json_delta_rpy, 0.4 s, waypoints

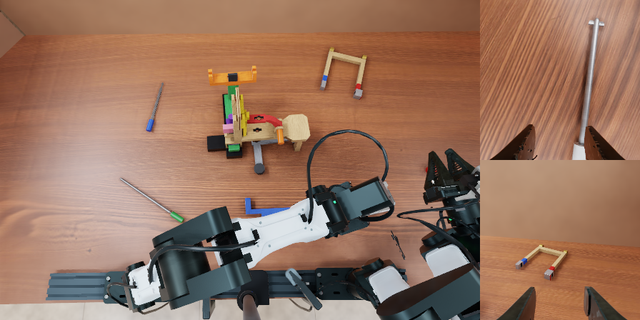R 256 -391 206, 99 13 -3, 13 -99 2, 35. L 175 -240 73, 18 -51 -84, -95 -31 -1, 35. Camera 62 30 787, 31 0 -95, -1 -100 0

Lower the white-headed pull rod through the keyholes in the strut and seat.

{"right": {"position": {"x": -0.6, "y": -0.1, "z": -2.2}, "rotation": {"roll": 0.8, "pitch": 0.3, "yaw": 0.0}, "grip": 0.38}, "left": {"position": {"x": -17.8, "y": -13.4, "z": -4.6}, "rotation": {"roll": 2.3, "pitch": 1.3, "yaw": -6.4}, "grip": 0.38}}
